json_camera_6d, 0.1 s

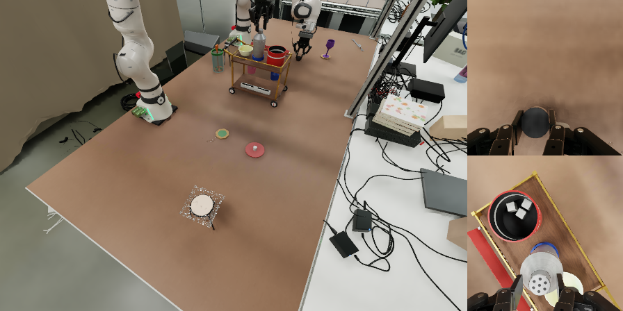R 137 -643 986, 4 61 79, -86 43 -29, 45. L 502 -755 1504, -15 80 57, -88 -38 30, 34. Camera 780, -1 -60 -80
{"right": {"position": [0.137, -0.643, 0.986], "rotation": [0.516, 0.664, -0.541, -0.856, 0.432, -0.285], "gripper": 0.045}, "left": {"position": [0.502, -0.755, 1.504], "rotation": [-0.458, 0.459, -0.761, -0.876, -0.376, 0.300], "gripper": 0.034}}

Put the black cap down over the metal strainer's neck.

{"right": {"position": [0.138, -0.642, 0.986], "rotation": [0.515, 0.665, -0.541, -0.856, 0.431, -0.285], "gripper": 0.044}, "left": {"position": [0.501, -0.756, 1.504], "rotation": [-0.456, 0.459, -0.762, -0.877, -0.375, 0.299], "gripper": 0.000}}
